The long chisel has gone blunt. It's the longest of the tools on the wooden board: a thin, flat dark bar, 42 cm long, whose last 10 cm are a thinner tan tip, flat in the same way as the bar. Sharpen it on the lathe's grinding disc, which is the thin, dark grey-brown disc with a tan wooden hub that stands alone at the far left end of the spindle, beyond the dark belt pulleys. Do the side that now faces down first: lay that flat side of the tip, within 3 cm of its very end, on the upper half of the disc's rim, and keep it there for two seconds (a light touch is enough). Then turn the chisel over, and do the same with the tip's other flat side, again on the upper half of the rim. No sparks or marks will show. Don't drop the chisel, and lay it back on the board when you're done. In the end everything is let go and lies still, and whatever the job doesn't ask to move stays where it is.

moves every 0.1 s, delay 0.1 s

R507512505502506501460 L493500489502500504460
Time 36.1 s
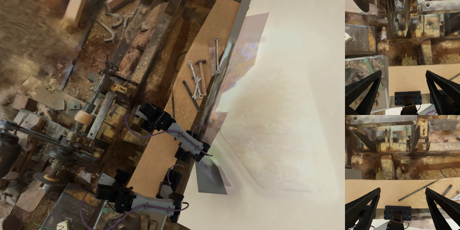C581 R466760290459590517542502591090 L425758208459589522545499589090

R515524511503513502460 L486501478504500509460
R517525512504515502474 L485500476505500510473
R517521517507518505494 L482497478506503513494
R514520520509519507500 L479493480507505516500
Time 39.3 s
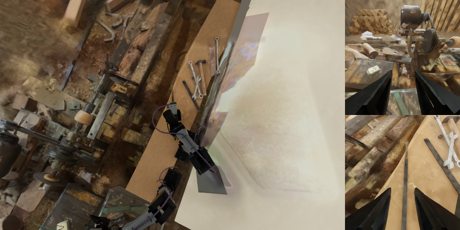C581 R502818313494574567600499510046 L393759156414532539541500591046

R502496505503504501500 L499499500502503502500
R502496505503503501500 L500500500502503502500
R502497504502503500500 L500500500502502502500
R502497504502502500500 L501498500502502502500
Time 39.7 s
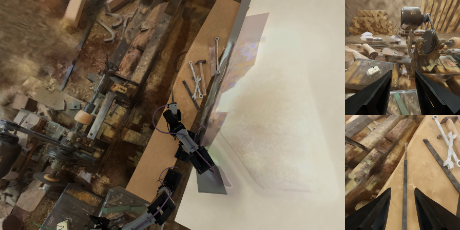C581 R502818313495573569600500508046 L392759155414531540542499591046

R502498503
R501498502
R501499501
hold
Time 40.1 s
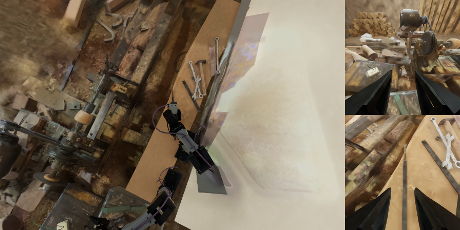C581 R502818314496572570600499507046 L392759155414529542543499590046

hold
hold
hold
R501514503
R502527505500501500500
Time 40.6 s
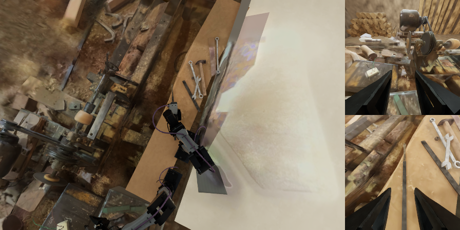C581 R502818314496571570600500506046 L392759155414528542544499590046

R502530505
R499526506
R494513511505499504500
R492508513506499504500
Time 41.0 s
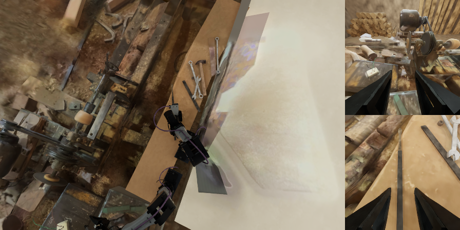C581 R505829313500575566600496503046 L392759155414528542544499590046

R492504509505498503500
R493503507504498503500
R494504505503498503500
R496508503502498501500
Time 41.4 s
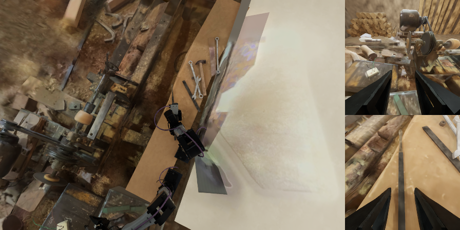C581 R504832316499572569600499503046 L392759155414528542544499590046

R497508501
R496506501
R497507500
R498510499
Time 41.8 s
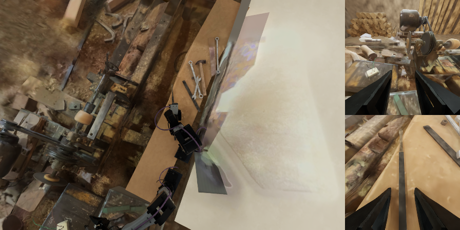C581 R504834317499571571600500502046 L392759155414528542544499590046

R499510496498497499500
R500510494497497499500
R501510491495497498500
R501510491495497498500
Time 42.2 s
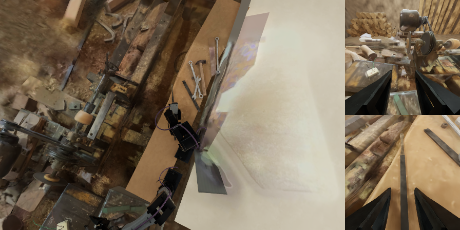C581 R503834319497568573600502502046 L392759155414528542544499590046

R501510491495497498500
R501510491495497498500
R501509491495497498500
R501509491495498497500
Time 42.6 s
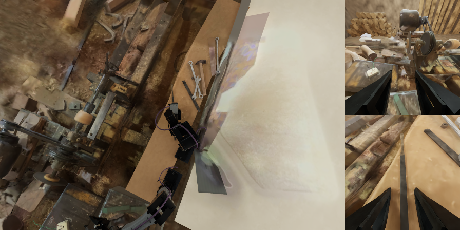C581 R503834319497568573600502502046 L392759155414528542544499590046

R502509492495498497500
R502509492495498497500
R502508493496499498500
R501508493496499498500
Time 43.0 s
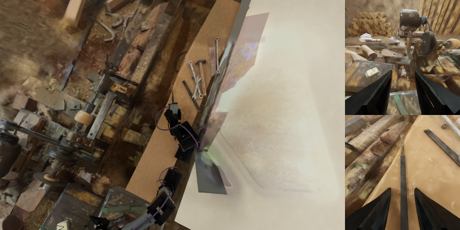C581 R503834319497568573600501503046 L392759155414528542543499590046

R501508493496499498500
R502507493496499498500
R503508493495499498500
R503508492495499498500
R502507492496499498500
R502507492496499498500
R502507493496499498500
R503507493496499498500
R503507493496499498460
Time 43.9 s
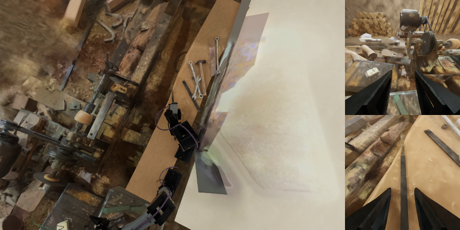C581 R503834319497568573600501503046 L392759155414528542543499590046

R502507493496499498460
R505506492496500497475
R505505493496501498489
R506505494496501498489
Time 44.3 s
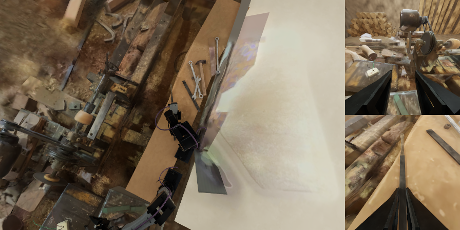C581 R502834319495568573600501505013 L392759155414528542543499590046

R505505494497501498489
R504505494497501498490
R504505494497501498490
R505505494497501498490
R505505495497502498490
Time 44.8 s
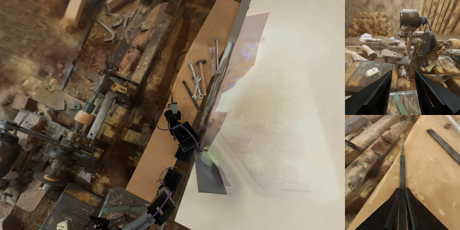C581 R502834318496569573600501505013 L392759155414528542543499590046

R505505495497501498490
R504505495497501499490
R505505495498501499490
R504505495
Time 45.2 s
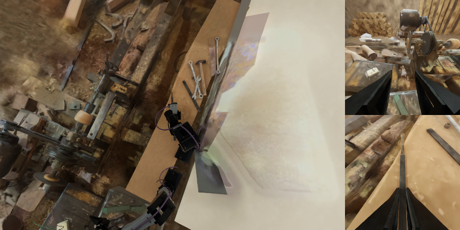C581 R502834318496569572600501505013 L392759155414528542543499590046

R504505495
R503504496
R503504497
R503504497
R503504497
R503504497
R503504497
R503504497
R503504496
R503504496
R503504497
R500495498
R496486499499499499490
R491469500499496499490
R482451507501494501490
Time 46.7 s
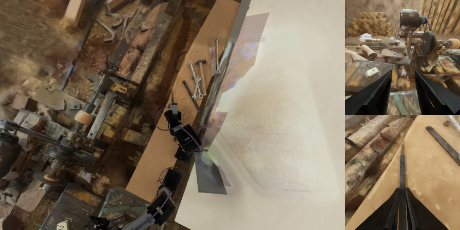C581 R503834316497572569600499505013 L392759155414529542543499590046

R469434510506490504490
R458422512510487507490
R461430519514490509490
R469441528517496511490
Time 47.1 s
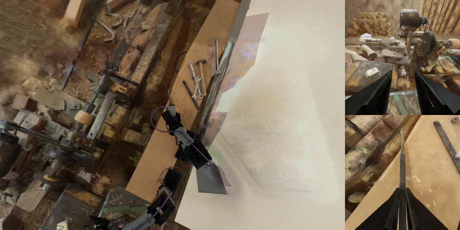C581 R500826308495581559598494517013 L392759155414529542543499590046

R463437522520493513490
R462439525521494515490
R460435534525495517490
R465438543525500518490
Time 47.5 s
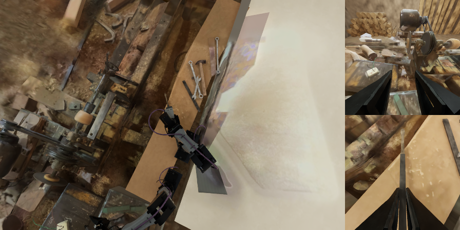C581 R498823302493584553596492525013 L392759155414529542543499590046

R467443543525501518490
R467443544525501518490
R466442546526501519490
R468444544525501518490
